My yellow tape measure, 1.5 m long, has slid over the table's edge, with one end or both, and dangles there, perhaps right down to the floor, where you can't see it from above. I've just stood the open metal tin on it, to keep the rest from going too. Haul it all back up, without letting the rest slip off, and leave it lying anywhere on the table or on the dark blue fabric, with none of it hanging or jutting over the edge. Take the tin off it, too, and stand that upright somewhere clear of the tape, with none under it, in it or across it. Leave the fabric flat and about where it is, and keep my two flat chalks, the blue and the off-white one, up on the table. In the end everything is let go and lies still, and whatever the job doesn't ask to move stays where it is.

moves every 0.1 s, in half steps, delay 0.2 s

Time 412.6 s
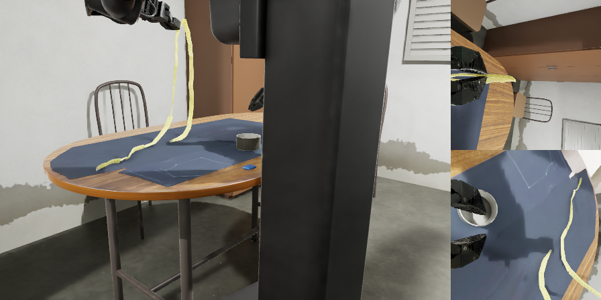C514 R523550575438578491486500599033e610470514 L454475620539533586591500459003e435469482

hold
hold
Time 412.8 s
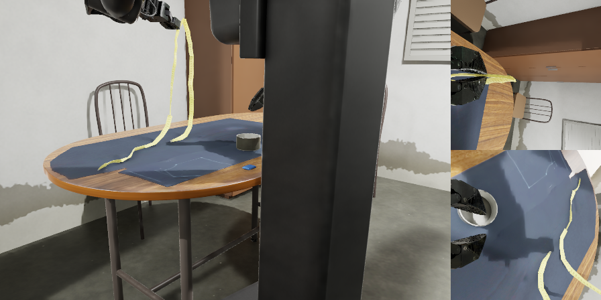C514 R523550575438578491486500599033e610470514 L454475621538533586591501459003e435468483

L493522487496500501497
L484544473492498503497
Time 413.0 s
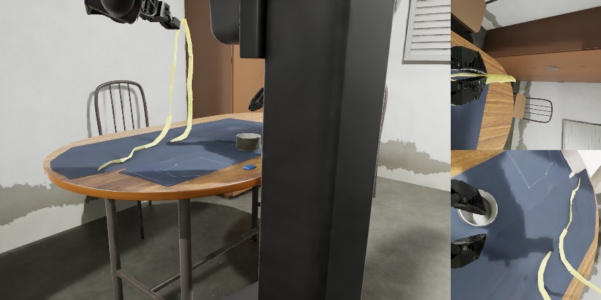C514 R523550575438578491486500599033e610470514 L454475621538533586591500459003e435468483

L469578454486498506497
L465598441482498507497e457516450
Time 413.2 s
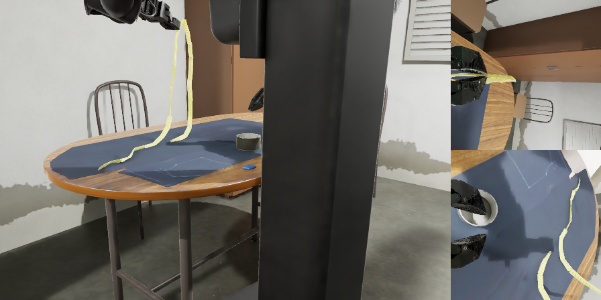C514 R523550575438578491486500599033e610470514 L453477620538534586591501459003e434469482

L459610436479496507497e452512446
L455610434479496510497
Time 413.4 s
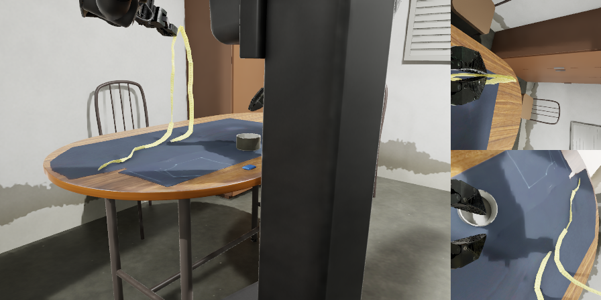C514 R523550575438578491486500599033e610470514 L451485615537539584592500460003e432471478

L462606436480498509497
L463608437480498509497
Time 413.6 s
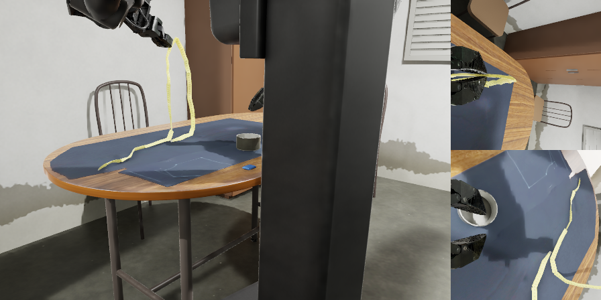C514 R523550575438578491486500599033e610470514 L446495609534546582592500461003e427472473

L463610437479498507497
L466612437479498507497
